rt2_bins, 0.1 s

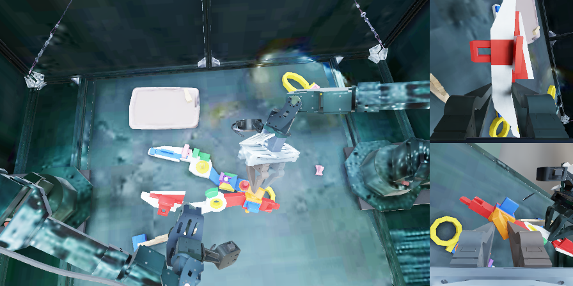R -40 -75 187, -62 36 -70, -18 80 57, 17. L -71 92 151, 75 -3 -66, 61 -35 71, 24. Camera -168 27 795, 37 -3 -93, -9 -100 -1

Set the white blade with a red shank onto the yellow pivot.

0 128 128 127 127 128 127 49 129 128 129 127 127 128 204
